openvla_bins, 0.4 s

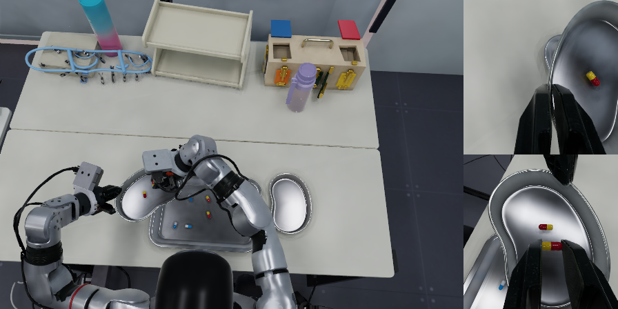R -184 67 844, -72 47 51, -29 -87 40, 16. L -282 86 866, 45 -20 87, 88 23 -41, 4. Camera 982, 2 -40 -91

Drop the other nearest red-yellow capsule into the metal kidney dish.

127 128 128 128 128 128 0 128 128 128 128 128 128 0
